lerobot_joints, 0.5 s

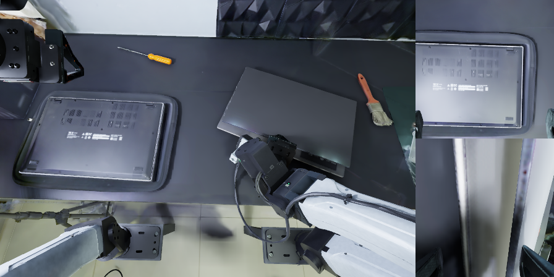R joints 42 74 18 -7 45 -38, 245 -171 35, 71 -31 -63, 59 -22 77, 62. L joints 14 77 98 -85 6 12, 272 277 307, 45 0 -89, 0 -100 1, 98. Camera 57 15 558, 37 0 -93, 2 -100 0
{"right_j1.pos": 41.6, "right_j2.pos": 73.9, "right_j3.pos": 18.1, "right_j4.pos": -6.8, "right_j5.pos": 44.8, "right_j6.pos": -38.4, "right_grip.pos": 63, "left_j1.pos": 13.5, "left_j2.pos": 77.2, "left_j3.pos": 97.8, "left_j4.pos": -84.6, "left_j5.pos": 6.4, "left_j6.pos": 12.0, "left_grip.pos": 100}

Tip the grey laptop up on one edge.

{"right_j1.pos": 40.0, "right_j2.pos": 77.7, "right_j3.pos": 16.4, "right_j4.pos": 3.4, "right_j5.pos": 45.7, "right_j6.pos": -41.9, "right_grip.pos": 32, "left_j1.pos": 13.5, "left_j2.pos": 77.2, "left_j3.pos": 97.8, "left_j4.pos": -84.6, "left_j5.pos": 6.4, "left_j6.pos": 12.0, "left_grip.pos": 100}
